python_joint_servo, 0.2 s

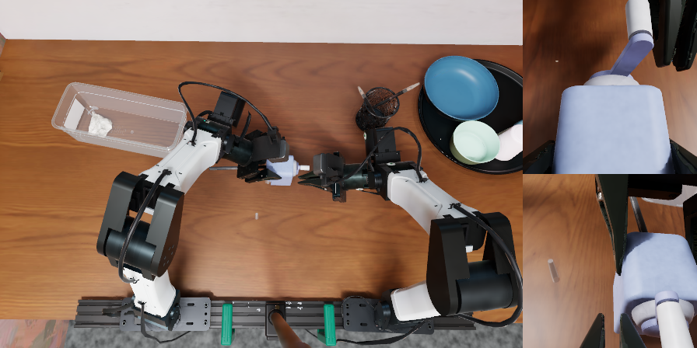R joints 9 96 47 -18 -63 -69, 290 -60 113, 6 91 -42, 100 -3 7, 7. L joints -20 110 71 -35 48 65, 329 3 103, -6 -76 -65, -100 6 2, 57. Camera 32 43 895, 33 0 -94, 1 -100 1
right.servo_j([0.149, 1.677, 0.815, -0.314, -1.103, -1.212])
right.gripper.move(0.007)
left.servo_j([-0.347, 1.921, 1.242, -0.612, 0.840, 1.132])
left.gripper.move(0.057)

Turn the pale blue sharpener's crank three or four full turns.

right.servo_j([0.141, 1.696, 0.894, -0.335, -1.106, -1.227])
left.servo_j([-0.347, 1.921, 1.242, -0.611, 0.839, 1.131])
left.gripper.move(0.016)
